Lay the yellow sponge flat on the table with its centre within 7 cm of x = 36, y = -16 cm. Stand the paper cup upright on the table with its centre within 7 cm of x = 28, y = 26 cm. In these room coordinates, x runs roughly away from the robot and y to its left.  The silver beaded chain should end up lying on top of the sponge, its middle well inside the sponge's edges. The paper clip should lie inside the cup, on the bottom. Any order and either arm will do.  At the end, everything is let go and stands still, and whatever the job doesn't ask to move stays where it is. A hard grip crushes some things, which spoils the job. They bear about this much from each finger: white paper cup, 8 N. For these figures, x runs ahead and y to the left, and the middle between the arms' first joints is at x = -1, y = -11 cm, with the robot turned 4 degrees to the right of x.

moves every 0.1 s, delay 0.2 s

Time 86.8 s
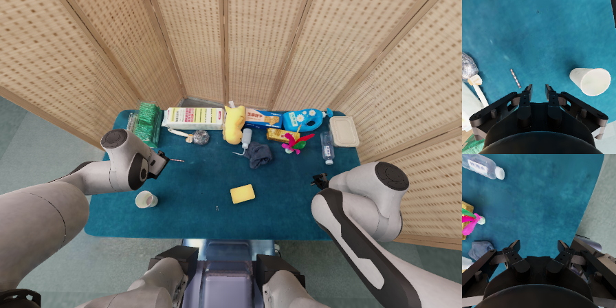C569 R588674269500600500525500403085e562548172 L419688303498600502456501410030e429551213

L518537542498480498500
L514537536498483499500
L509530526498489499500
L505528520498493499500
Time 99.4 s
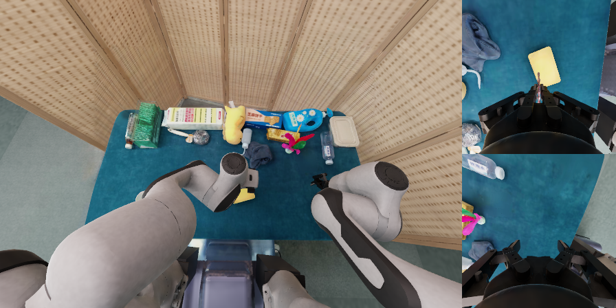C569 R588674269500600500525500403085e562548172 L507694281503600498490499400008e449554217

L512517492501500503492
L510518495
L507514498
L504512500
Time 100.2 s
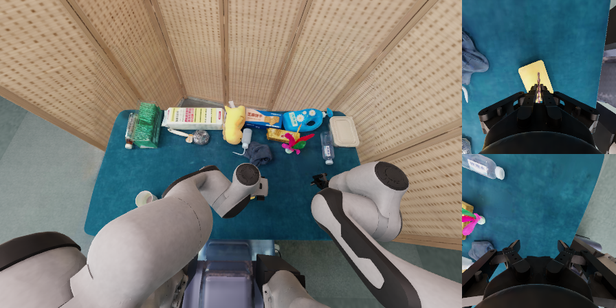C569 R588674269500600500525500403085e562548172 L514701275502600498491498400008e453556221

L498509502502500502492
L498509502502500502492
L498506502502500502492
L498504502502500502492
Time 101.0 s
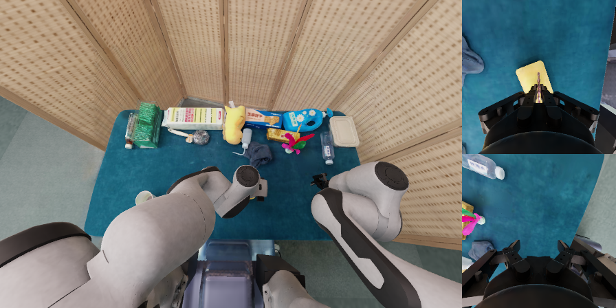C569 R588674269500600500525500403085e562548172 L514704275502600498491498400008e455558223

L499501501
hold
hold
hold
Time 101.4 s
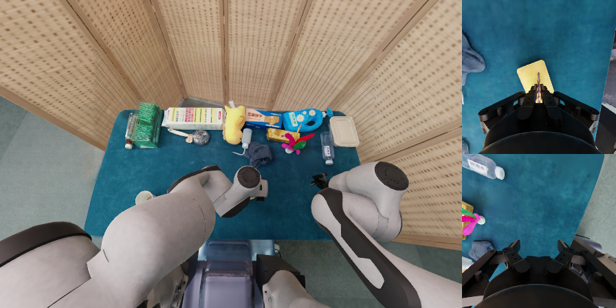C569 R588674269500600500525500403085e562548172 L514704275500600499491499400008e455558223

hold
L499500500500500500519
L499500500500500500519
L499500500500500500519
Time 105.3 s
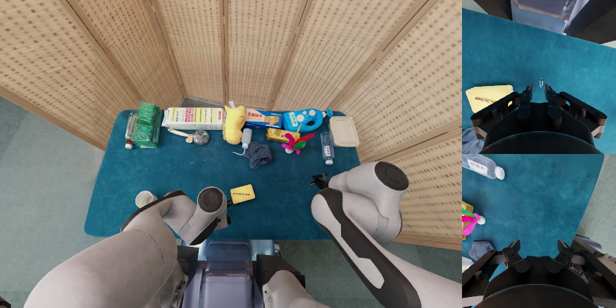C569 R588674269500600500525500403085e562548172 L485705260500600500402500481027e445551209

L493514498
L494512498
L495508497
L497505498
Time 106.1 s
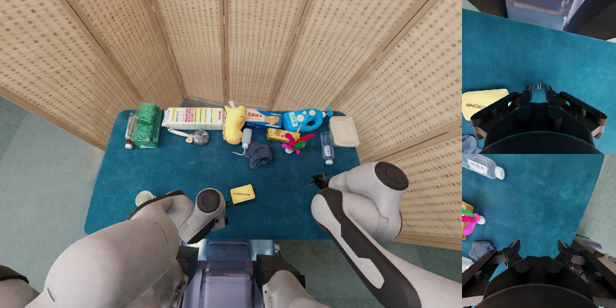C569 R588674269500600500525500403085e562548172 L484709260500600500401500483027e446552214

L498501499
L498501498
hold
hold
hold
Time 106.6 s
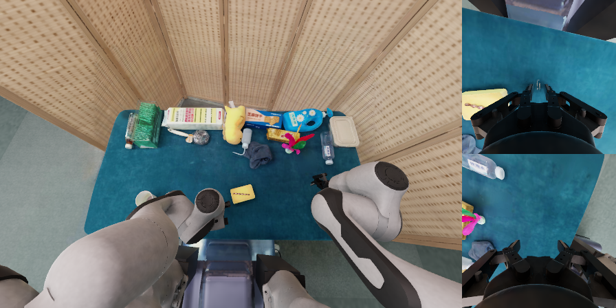C569 R588674269500600500525500403085e562548172 L483709259500600500402500483027e446552214

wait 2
L502501501
L504503500
L504505500
L503507500
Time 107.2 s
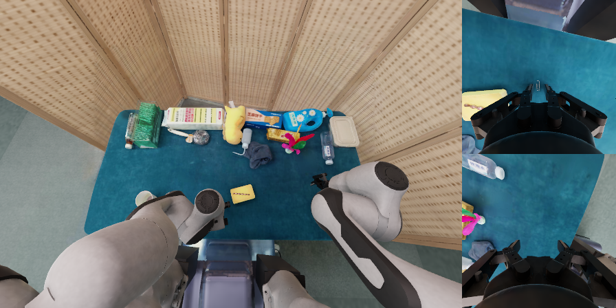C569 R588674269500600500525500403085e562548172 L483710259500600500402500483027e446552214

L503508500
L503508501
L504508501
L505508501
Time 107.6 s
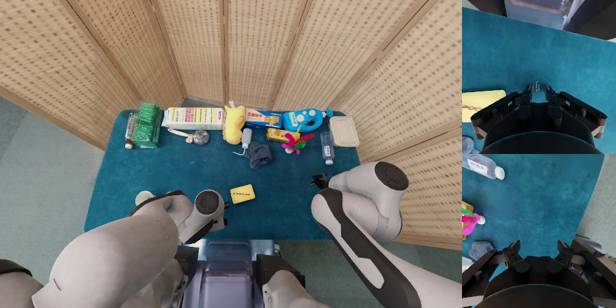C569 R588674269500600500525500403085e562548172 L483711259500600500402500483027e446553216

L506508502
L500500500
hold
L500499500
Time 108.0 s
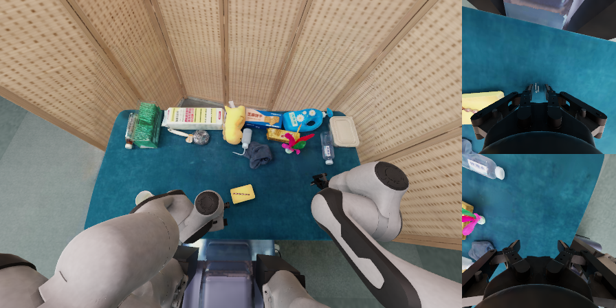C569 R588674269500600500525500403085e562548172 L483712259500600501402500483027e446553217

L500498499
hold
L500498499500500500473
L500498499500500500473
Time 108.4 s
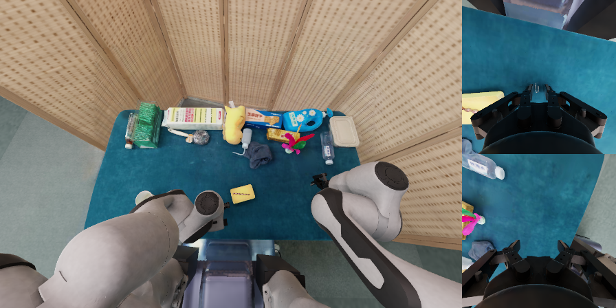C569 R588674269500600500525500403085e562548172 L482712259500600501402500482027e446553217

L501498499500500500475
L501496498500500500491
L501496498500500500493
L501496498500500500493
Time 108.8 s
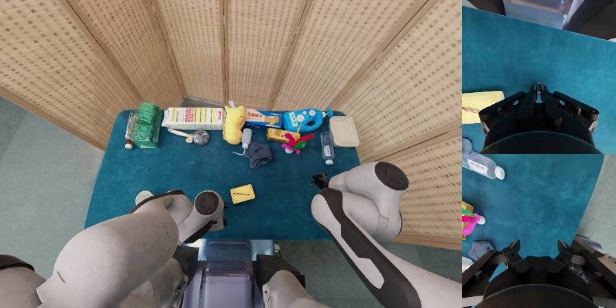C569 R588674269500600500525500403085e562548172 L482712259500600501402500482007e446553217

L501496498500500500493
L500496499
L500496499
L499496499
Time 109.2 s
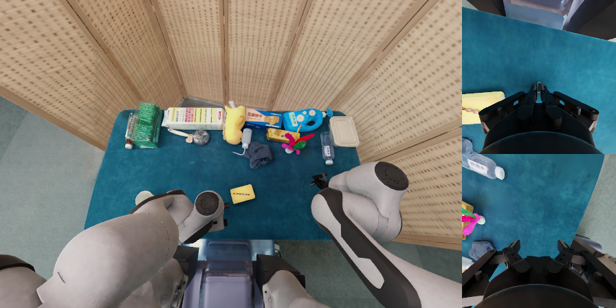C569 R588674269500600500525500403085e562548172 L483712259500600501402500483007e446553217

L498496500
L497489500
L497482500
L498468500
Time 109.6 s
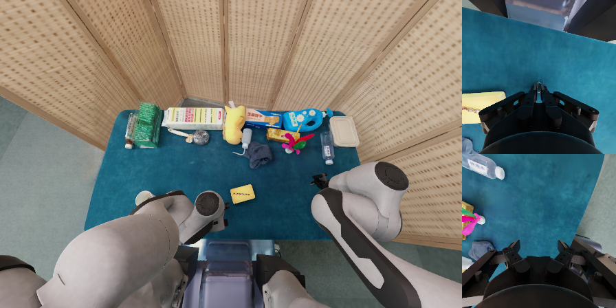C569 R588674269500600500525500403085e562548172 L483711258501600500402501482007e446553215

L498457500
L498464501
L497474501
L497487499
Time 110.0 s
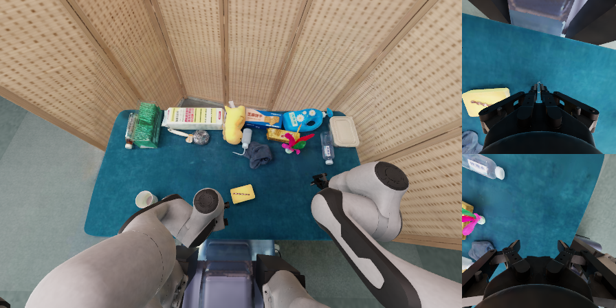C569 R588674269500600500525500403085e562548172 L483704259501600499402500481007e444550207

L499497497
L501502497
L503502498
L504502499
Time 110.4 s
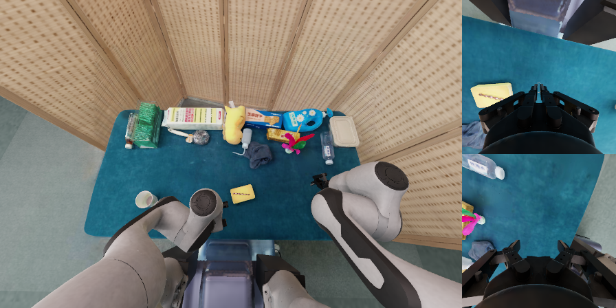C569 R588674269500600500525500403085e562548172 L482699259500600501402500482007e442549198

L504502499
L503502500
L502502501
L501502501
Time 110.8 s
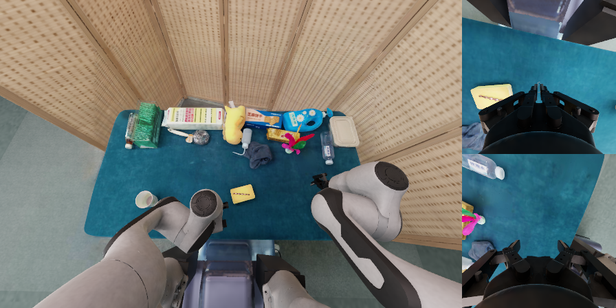C569 R588674269500600500525500403085e562548172 L482699258500600501402500483007e442549198

L501502502
L501502502
L501501502
L501501502
L502501502
L502500501
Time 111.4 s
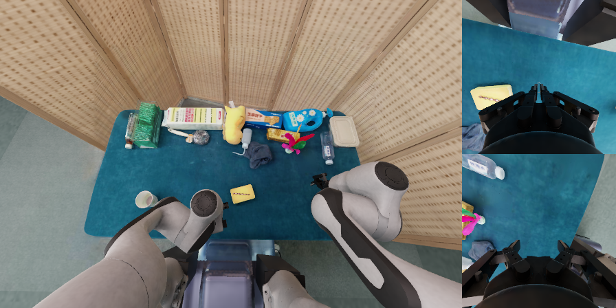C569 R588674269500600500525500403085e562548172 L482699258500600501402500482007e442549198

hold
hold
hold
hold
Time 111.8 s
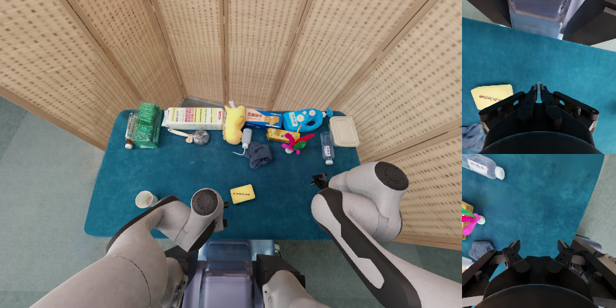C569 R588674269500600500525500403085e562548172 L483700259500600501402500482007e442549199

hold
L485496502500498500493
L470493504500496500493
L457489505500495500493
L449485505501494500493
L445481504502494501493
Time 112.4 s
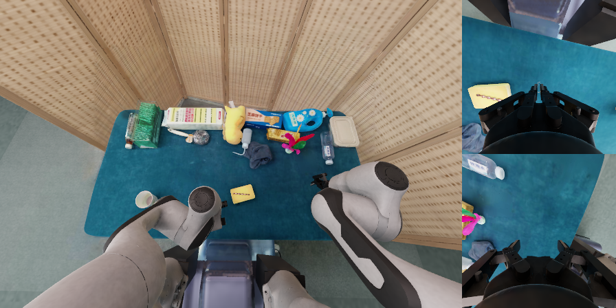C569 R588674269500600500525500403085e562548172 L480700260500600499402500480007e441549199

L444479504503494501493
L444478504504493501493
L445479505504493501493
L445480506503494501493
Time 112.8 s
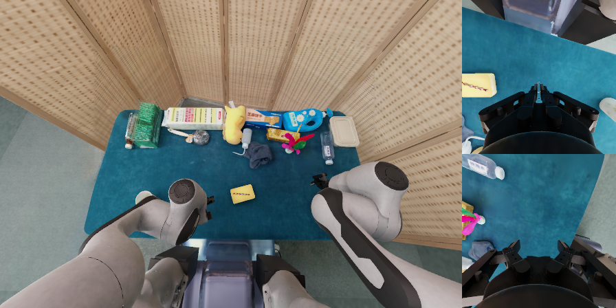C569 R588674269500600500525500403085e562548172 L464697263501600497404500474007e437548194

L445481504503494501493
L444482503503494502493
L444483502503495503493
L444483499503495503493
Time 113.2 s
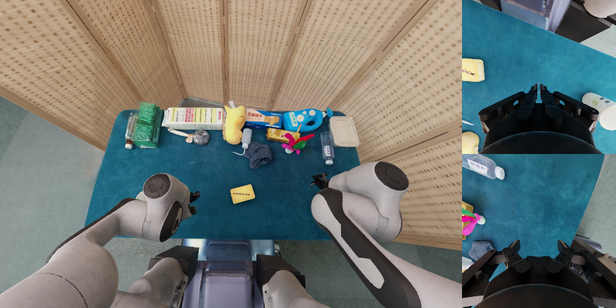C569 R588674269500600500525500403085e562548172 L452693266503600498406502467007e434548189

L444483496502495503493
L444483494502495503493
L444483493502495504493
L445482494502495504493
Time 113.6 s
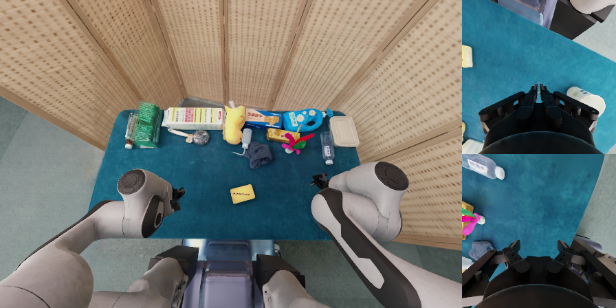C569 R588674269500600500525500403085e562548172 L436689268504600498408502460007e432548184

L446482495502495504493
L447484497502495504493
L450485499502495504493
L455488500501496504493
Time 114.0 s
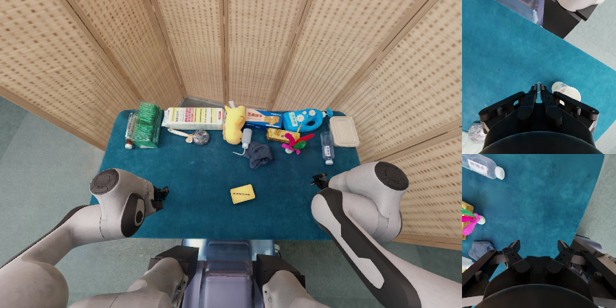C569 R588674269500600500525500403085e562548172 L423686268503600498411502455007e431548181

L462490499501497504493
L470492499501498504493
L475497498500499503493
L479501498500500503493
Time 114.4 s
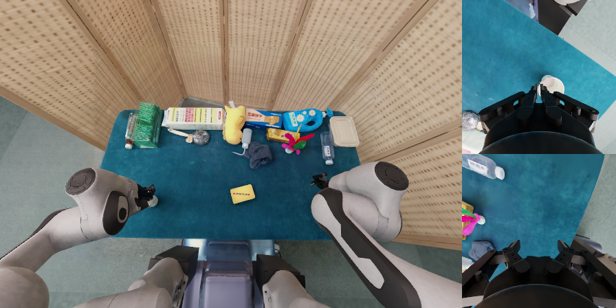C569 R588674269500600500525500403085e562548172 L412684269503600500413503450007e431548180

L481504498499501504493
L481506498499501504493
L482507499499501504493
L481508501500501504493
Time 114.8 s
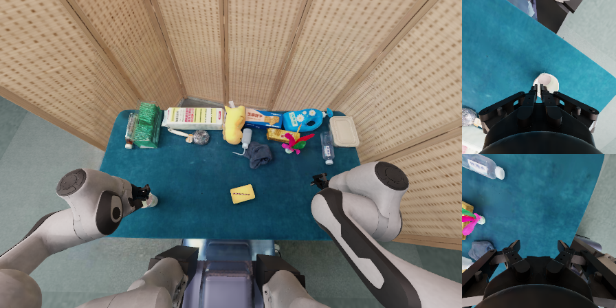C569 R588674269500600500525500403085e562548172 L408683269504600500414503449007e431548180

L481508502500501504493
L483507501500501504493
L485505501500501504493
L488503501500501504493
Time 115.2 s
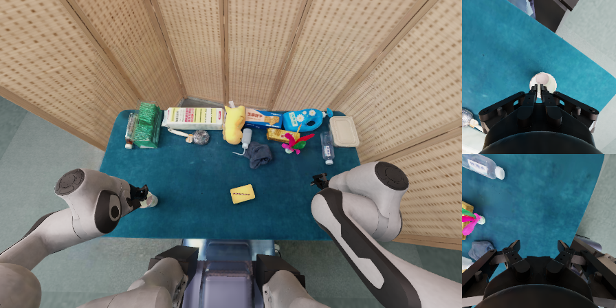C569 R588674269500600500525500403085e562548172 L406685269504600500414503449007e430548183

L489502501501501504493
L490501500501501504493
L490501500501501504493
L492501499500501503493
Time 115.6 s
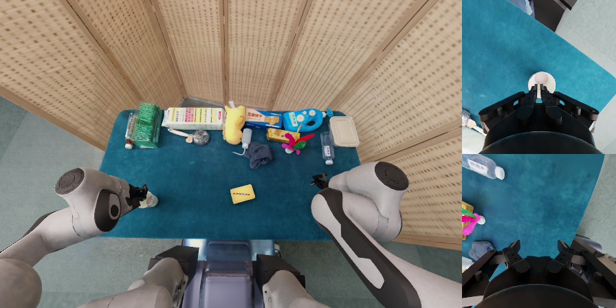C569 R588674269500600500525500403085e562548172 L404686269504600499414503449007e430548184

L496502499
L499501499
hold
hold
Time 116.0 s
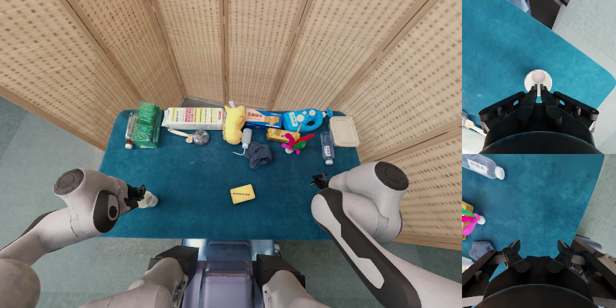C569 R588674269500600500525500403085e562548172 L402686269501600499413501451007e430548185

hold
hold
L503506499
L504512497501499501493
L504519497
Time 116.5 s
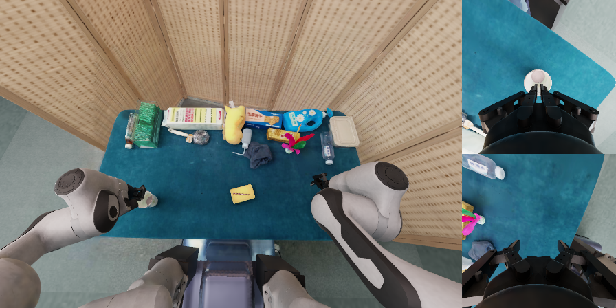C569 R588674269500600500525500403085e562548172 L402686269501600499413500450007e429548185

L504522496
L503521497
L502518498
L502515500
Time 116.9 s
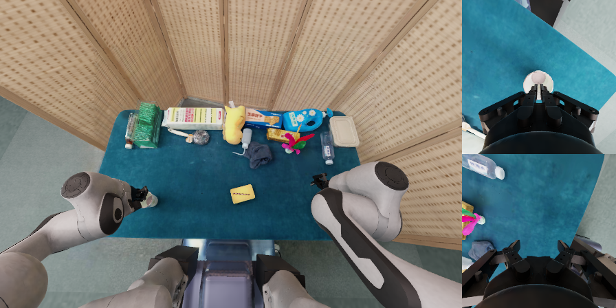C569 R588674269500600500525500403085e562548172 L402690269500600501414500450007e429548189

L502512500
L502511500
L502510500
L502510500
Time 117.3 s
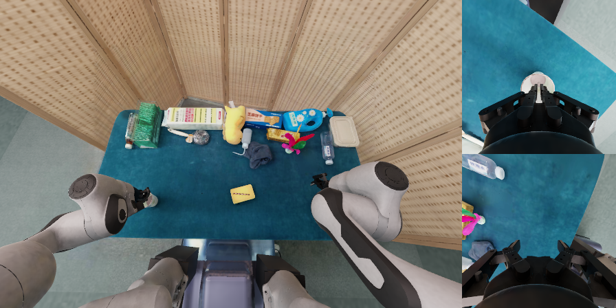C569 R588674269500600500525500403085e562548172 L402695268500600500414500450007e428548194

L503508500
L503505500
L503502501
L503500501
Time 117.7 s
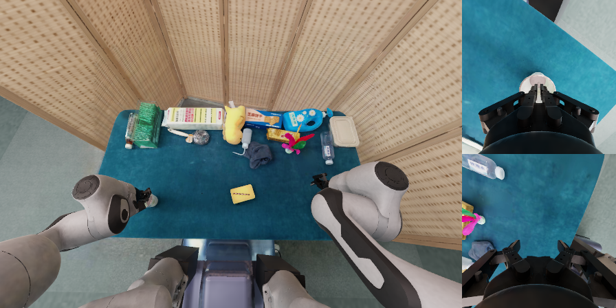C569 R588674269500600500525500403085e562548172 L402697268499600500413499450007e427548197

L503500501
L503500502
L503500501
L503500501
L502500501
hold
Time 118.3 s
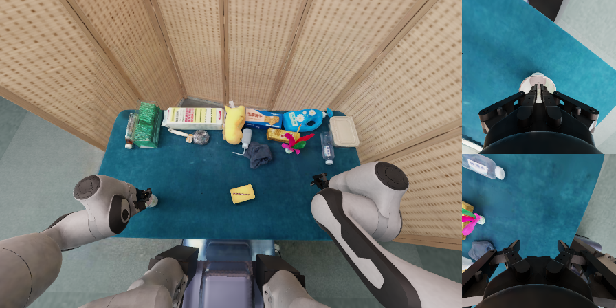C569 R588674269500600500525500403085e562548172 L402698268499600500413499450007e427548198

hold
L501500500500499499514
L500500500500499499510
L500500500500500500510
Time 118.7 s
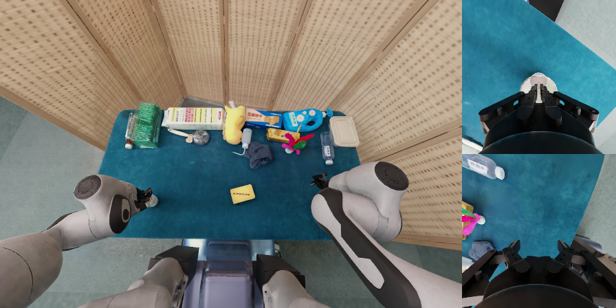C569 R588674269500600500525500403085e562548172 L403698268500600500414500450007e427548198

hold
hold
hold
hold
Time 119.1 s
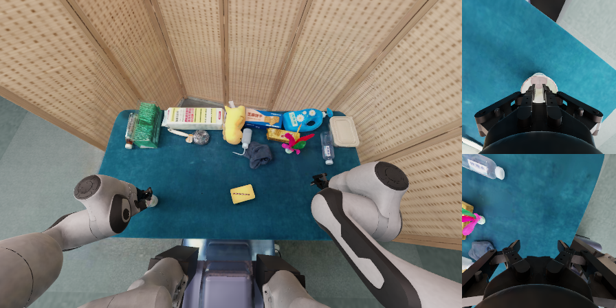C569 R588674269500600500525500403085e562548172 L403698268500600500414500449017e427548198

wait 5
L500490498
L500480497
L500460497
L500440497
L500425498
L499417497
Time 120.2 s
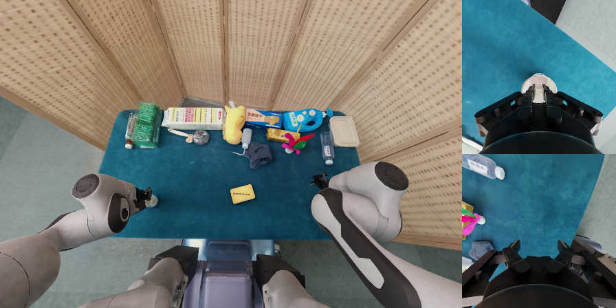C569 R588674269500600500525500403085e562548172 L403695268501600499414500449017e428548194

L498422494
L497430492
L496453491
L496473491
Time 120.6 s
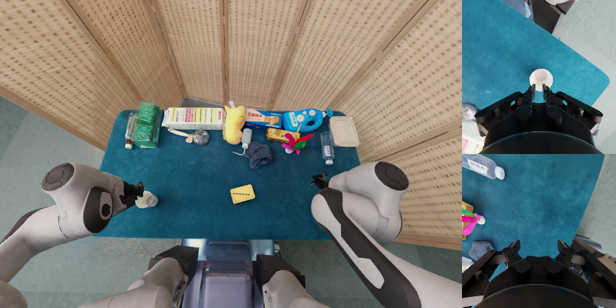C569 R588674269500600500525500403085e562548172 L404674270502600500413502450017e432549175

L496488491499499502540
L496495492498499502540
L496496493498499502540
L497496496499499502540
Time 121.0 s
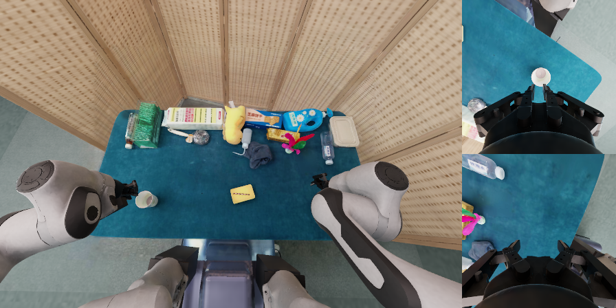C569 R588674269500600500525500403085e562548172 L404666269502600501413502450026e434552166

L498495498500499501540
L500496500501499501529
L500497500501499500517
L501498500500499500505
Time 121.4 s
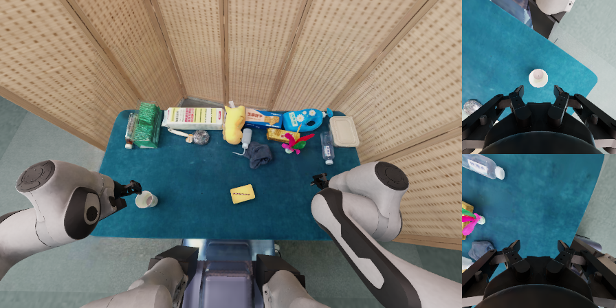C569 R588674269500600500525500403085e562548172 L403666268500600499413500450080e435552165

hold
hold
hold
hold
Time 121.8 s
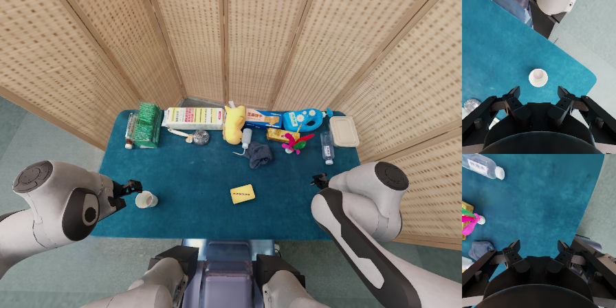C569 R588674269500600500525500403085e562548172 L403665267500600500414500449085e436552164

hold
hold
hold
hold
